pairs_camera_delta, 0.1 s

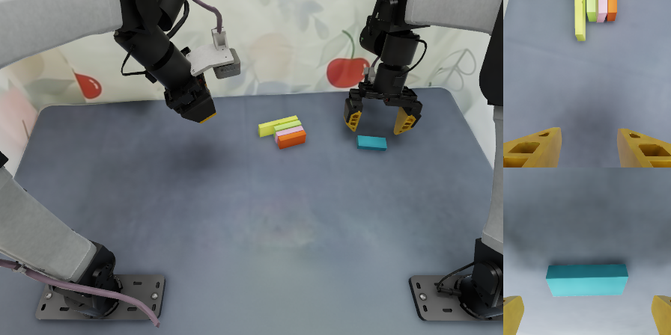R 272 -89 661, -3 81 59, 99 9 -7, 85. L -83 -117 558, 43 39 82, 31 79 -53, 37. Camera 542, 0 -56 -83

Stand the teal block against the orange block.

R: position x=-1 y=+17 z=+9 rotation rx=+1.0 ry=-0.4 rz=+0.4 grip=+1 | L: position x=+0 y=+0 z=+0 rotation rx=+0.0 ry=+0.1 rz=+0.0 grip=+1
